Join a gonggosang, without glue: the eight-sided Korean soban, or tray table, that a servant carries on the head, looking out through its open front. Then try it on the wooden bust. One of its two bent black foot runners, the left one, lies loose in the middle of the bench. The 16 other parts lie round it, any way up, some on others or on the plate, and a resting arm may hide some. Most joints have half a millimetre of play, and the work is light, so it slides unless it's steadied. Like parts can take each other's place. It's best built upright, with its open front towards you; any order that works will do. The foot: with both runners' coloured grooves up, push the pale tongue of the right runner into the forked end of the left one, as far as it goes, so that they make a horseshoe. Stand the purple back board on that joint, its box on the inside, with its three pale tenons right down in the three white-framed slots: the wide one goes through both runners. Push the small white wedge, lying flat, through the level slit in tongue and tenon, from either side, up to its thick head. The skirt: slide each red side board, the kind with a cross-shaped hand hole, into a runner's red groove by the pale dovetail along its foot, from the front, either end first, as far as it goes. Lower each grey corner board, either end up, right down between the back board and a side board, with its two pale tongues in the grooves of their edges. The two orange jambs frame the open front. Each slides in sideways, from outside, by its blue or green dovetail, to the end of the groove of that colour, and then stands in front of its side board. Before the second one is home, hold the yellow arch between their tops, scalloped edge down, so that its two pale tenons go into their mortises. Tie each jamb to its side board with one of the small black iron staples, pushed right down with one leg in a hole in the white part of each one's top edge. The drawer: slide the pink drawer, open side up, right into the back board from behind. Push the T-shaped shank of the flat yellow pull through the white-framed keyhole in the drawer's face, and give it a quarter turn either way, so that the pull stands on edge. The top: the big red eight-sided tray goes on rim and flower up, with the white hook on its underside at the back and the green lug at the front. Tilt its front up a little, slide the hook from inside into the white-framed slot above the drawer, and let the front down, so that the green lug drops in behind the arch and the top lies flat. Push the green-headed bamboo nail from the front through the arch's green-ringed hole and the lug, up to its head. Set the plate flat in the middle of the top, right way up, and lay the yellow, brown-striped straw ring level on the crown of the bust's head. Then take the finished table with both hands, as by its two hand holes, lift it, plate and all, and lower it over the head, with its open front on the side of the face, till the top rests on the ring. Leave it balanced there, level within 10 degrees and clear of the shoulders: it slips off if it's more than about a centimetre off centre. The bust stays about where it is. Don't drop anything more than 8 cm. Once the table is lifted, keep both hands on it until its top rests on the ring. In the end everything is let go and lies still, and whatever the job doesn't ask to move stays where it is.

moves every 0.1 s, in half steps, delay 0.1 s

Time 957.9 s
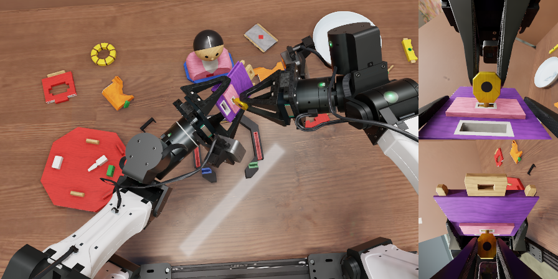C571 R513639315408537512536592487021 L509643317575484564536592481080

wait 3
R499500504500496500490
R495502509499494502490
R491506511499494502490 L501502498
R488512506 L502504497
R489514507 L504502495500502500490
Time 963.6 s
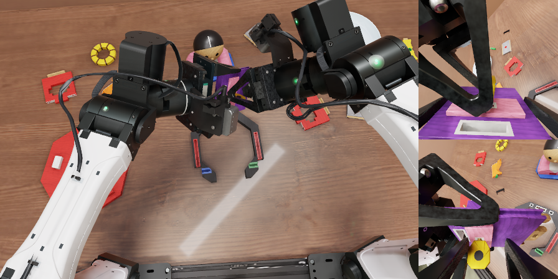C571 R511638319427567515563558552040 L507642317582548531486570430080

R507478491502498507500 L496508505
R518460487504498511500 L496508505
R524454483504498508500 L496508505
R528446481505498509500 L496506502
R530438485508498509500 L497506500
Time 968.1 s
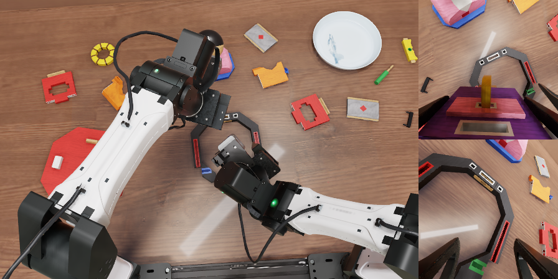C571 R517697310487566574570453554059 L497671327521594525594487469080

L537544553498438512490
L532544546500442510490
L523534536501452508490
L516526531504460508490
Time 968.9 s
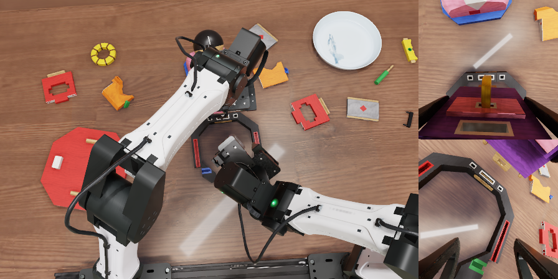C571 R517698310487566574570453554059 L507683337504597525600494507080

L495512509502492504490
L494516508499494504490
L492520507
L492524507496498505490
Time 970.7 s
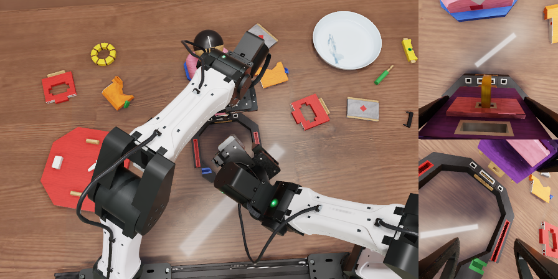C571 R517698310487566574570453554059 L508688338500597524599497512080

hold
hold
L500508497
L501512498
L500518497
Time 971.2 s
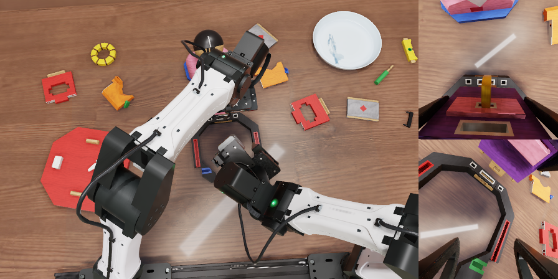C571 R517698310487566574570453554059 L508688338500597524599497512080

L499522494500502503490
L498524493
L496524492
L499516492
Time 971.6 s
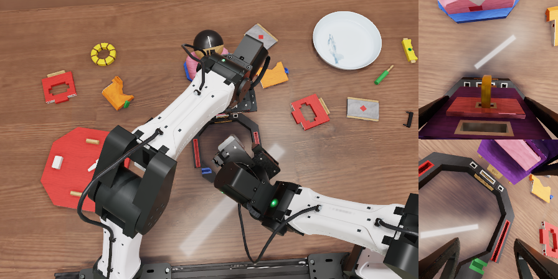C571 R517698310487566574570453554059 L508691339500597526599497512080

L501510493
L501506493
L502506494
L502506494
L502506494
L502506494
L501504496
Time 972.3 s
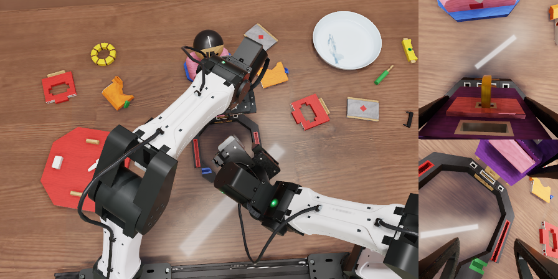C571 R517698310487566574570453554059 L507692339500597525599497512080

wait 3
L498502499
L498504499
L498506499
L500508500
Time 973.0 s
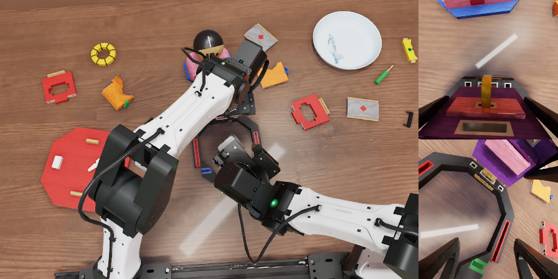C571 R517698310487566574570453554059 L507693338499597525599498512080

L502510501
L502508501
L500506500
hold
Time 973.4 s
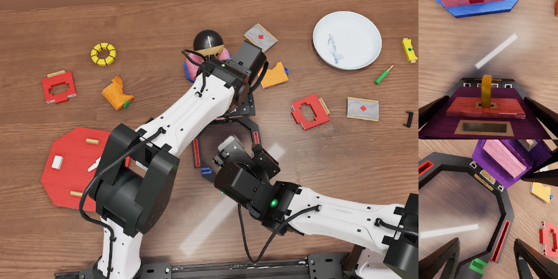C571 R517698310487566574570453554059 L507694338499597525599498512080

hold
hold
hold
L502504501
L502508501
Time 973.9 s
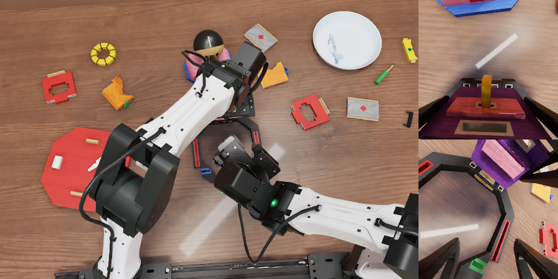C571 R517698310487566574570453554059 L507695338499597525599498512080

L499508502
L500506500
hold
hold
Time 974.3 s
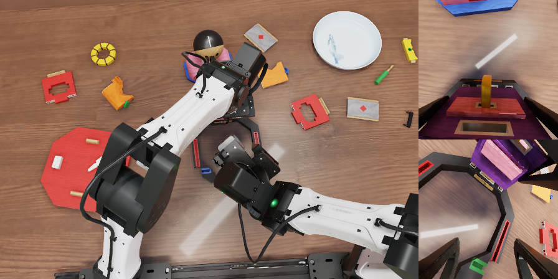C571 R517698310487566574570453554059 L507696338499597525599498512080

hold
L500508500
L501512498502500501490
L501512498
L500510500
L500508500
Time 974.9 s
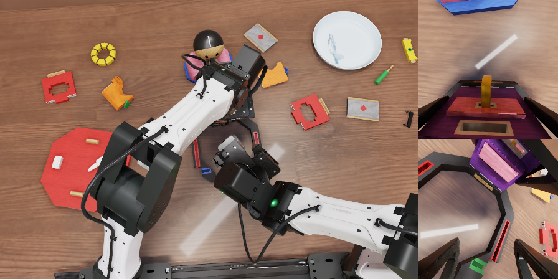C571 R517698310487566574570453554059 L507697338499597525599498512080

L500506500
L500506500
L500506500
L500506500
L500506500
L500506500
L500506500
L500506500
L500506500500500500514
L500506500500500500513
L500506500500500500512
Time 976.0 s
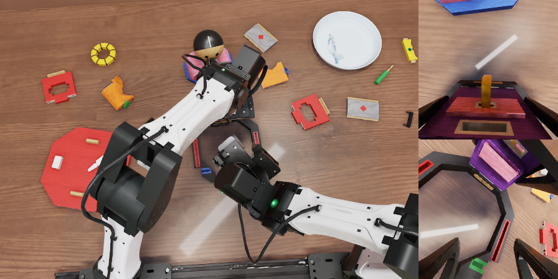C571 R517698310487566574570453554059 L507698338499597526599498512086

L497502498
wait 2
L505470507504500498500
L512444514509500495500
L512438514509500495500
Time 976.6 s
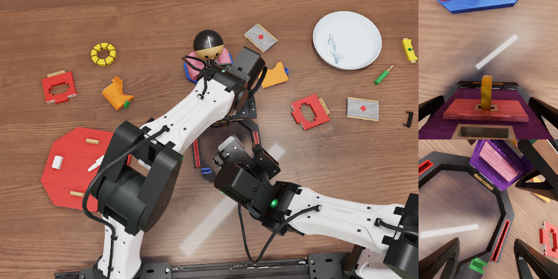C571 R517698310487566574570453554059 L507699338498597525599499512092

L515434517512500492500
L514430511512500492500
L513424506511500493500
L515410504512500492500
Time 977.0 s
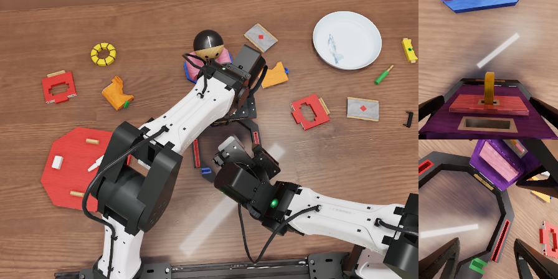C571 R517698310487566574570453554059 L507697338498597524599500512092

L518400504516500490500
L497400488510504490460
L477406471503506492460
L476420476502506494460
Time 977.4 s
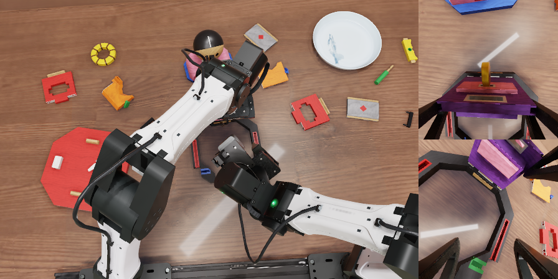C571 R517698310487566574570453554059 L506691335498597524599500511080

L471410462501512493460
L459396449501514493460
L447382438501518493490
L444378435505522491490
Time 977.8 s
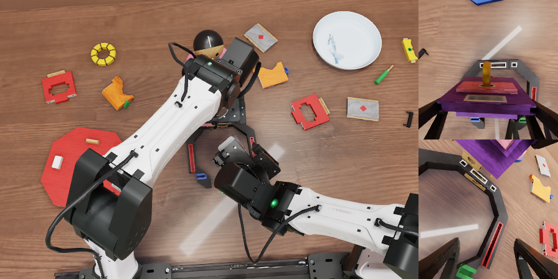C571 R517698310487566574570453554059 L500679327497598520600502505080

L437392432503526492490
L429406428501528496490
L429426436498526496490
L434442442498526496490
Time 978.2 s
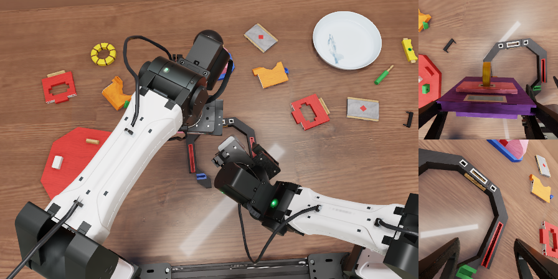C571 R517698310487566574570453554059 L488664316499598519600502495080

L440454447499526494490
L440464447498526496490
L437470447500528497490
L439476449500528497490
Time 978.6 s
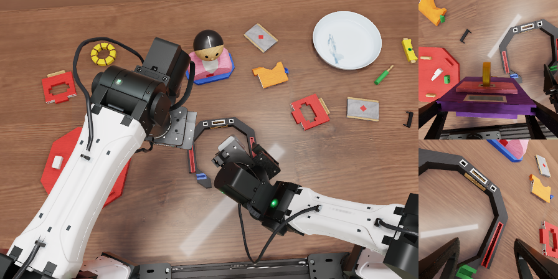C571 R517698310487566574570453554059 L476658308500599516599503485080

L436486452500530497490
L432494454498532496490
L435500456498532496490
L437508463500534497490
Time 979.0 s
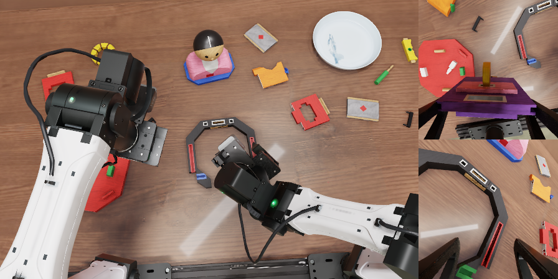C571 R517698310487566574570453554059 L463659302500599514597504475080

L438516471502536497490
L442518480504536498490
L449526490502538497490
L451536494501538496490
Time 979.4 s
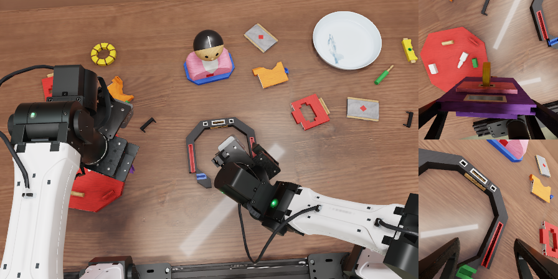C571 R517698310487566574570453554059 L450664297500599510593504464080

L451544497498536496490
L468532498498530496490
L471536505497532498490
L464542513500532500490
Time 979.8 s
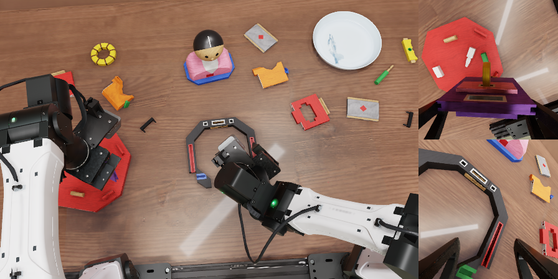C571 R517698310487566574570453554059 L442670296500600507588503453080

L455554515496532502490
L469538506497526500490
L477530525500526503490
L479526549505530504490
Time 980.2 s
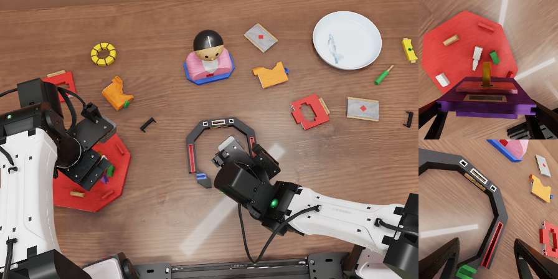C571 R517698310487566574570453554059 L434680298500600504580503440080

L476532563502530504490
L483518548503524502490
L489504553508520503490
L497496559509518505490
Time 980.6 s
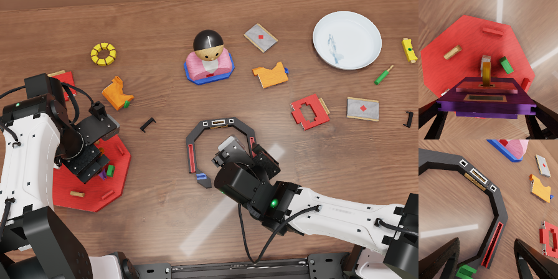C571 R517698310487566574570453554059 L431687303499600501572501430080

L498502557506516502490
L504510537503510500490
L505516517500506500490
L505518507498504499490
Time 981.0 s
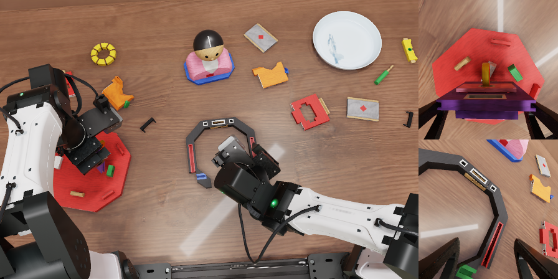C571 R517698310487566574570453554059 L432688308498600502567502426080

L503522502497502498490
L504526498
L507530495492502497490
L510534490491500495490
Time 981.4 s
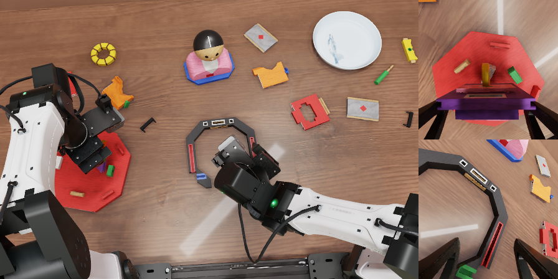C571 R517698310487566574570453554059 L433688308498600502566503425080

L510536487491500495490
L508536486491500495490
L505534484491498495490
L501532483490498497490
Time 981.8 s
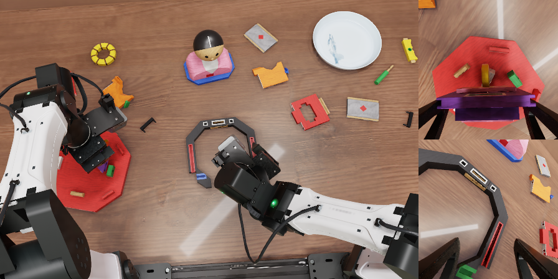C571 R517698310487566574570453554059 L434689309499600503565503424080

L499530482488498498490
L499528482488498498490
L499528482488498498490
L499526482488498498490
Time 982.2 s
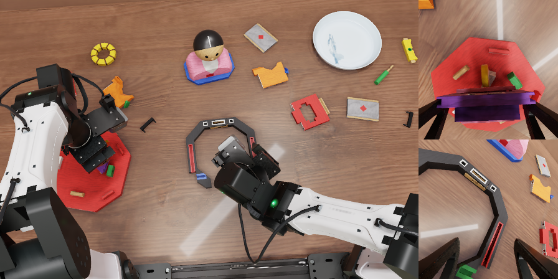C571 R517698310487566574570453554059 L434690309499600502565502424080

L501518486491498498490
L502508491
L502510491
L502508491
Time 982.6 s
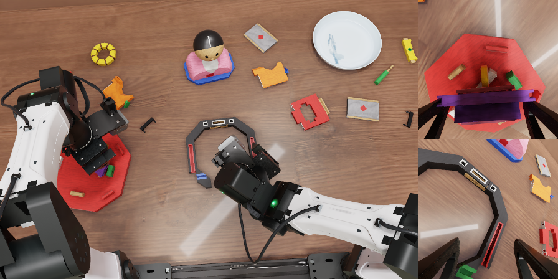C571 R517698310487566574570453554059 L434692308499600500565501424080

R477480507497488508487 L502498491502488494490
R454460512495476516486 L499486492510476490490
R453456511495478516493 L499486492512476492490
R444462506490470513500 L500478490513466493490
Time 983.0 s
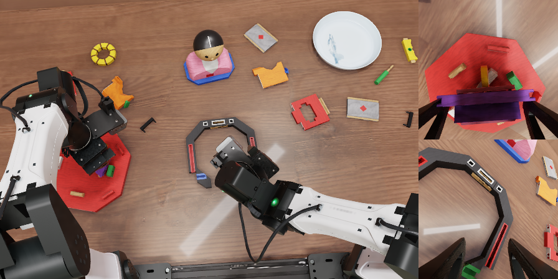C571 R516699309484568572567454558047 L433692308499600501567501426080

R436476500483464509500 L505470491516460492490
R421476496477456510500 L503458490520450491490
R407474492477452513500 L501446496526446490490
R393474489476450514500 L501436498527446488490
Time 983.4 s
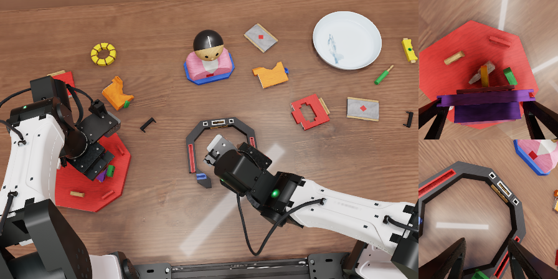C571 R510697309473574562558462572047 L432691305500600503578502438080

R389474486476450514500 L505434494526446487490
R415476491482464513500 L508448496520460488490
R416474490483464515500 L509450495520462488490
R412474486482462513500 L508448493522460489490
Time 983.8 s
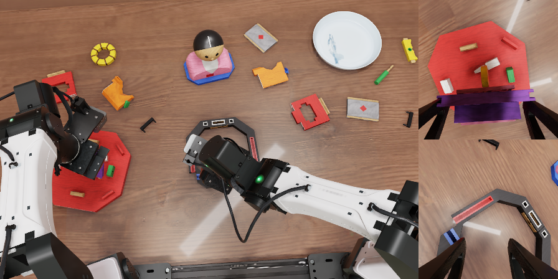C571 R496696306457580543541475588047 L431684304500599513592505461080

R418472491484466513500 L507448495520464491490
R412470489483464515500 L505444497522462492490
R405472488480460515500 L505442494522458489490
R419474492486468514500 L504448495520464491490
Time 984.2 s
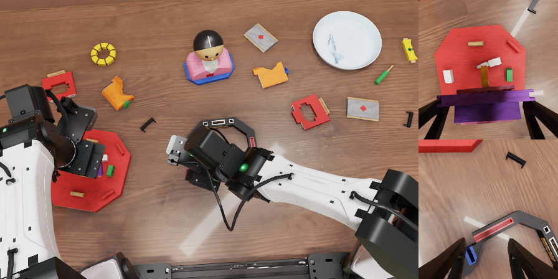C571 R485696305450582527526484595047 L431680303499598519597506478080

R421474491485464516500 L499444494521460493490
R421474491480462515500 L496442492522456495490
R431472496486470514500 L495448493521464496490
R435474495485468516500 L494446495522462497490
